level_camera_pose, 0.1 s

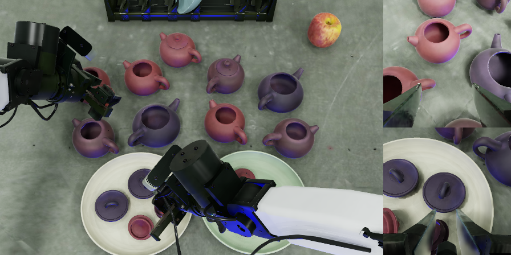R -45 679 288, -54 74 40, 57 -3 82, 21. L -156 637 470, 47 75 46, 71 -2 -70, 54. Camera 724, 1 85 52, 100 -1 0
R489670322446574540557497582021 L461659368547575546571498430054

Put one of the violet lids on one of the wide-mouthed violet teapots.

R486666323442570541556499583020 L463652369553568551570499428054
